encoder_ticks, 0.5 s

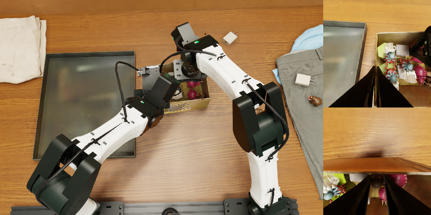R joints 24 128 103 -54 1 21, 433 -57 56, 18 6 -98, 6 -100 -5, 30. L joints -38 99 59 -18 -26 -33, 370 60 90, 65 5 -76, 6 -100 -1, 5. Camera 17 29 898, 34 0 -94, -2 -100 -1
2320,3508,3217,1434,2056,2289,30,1621,3173,2722,1848,1753,1672,5

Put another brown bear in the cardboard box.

2318,3512,3220,1428,2057,2286,45,1618,3174,2723,1847,1748,1666,0
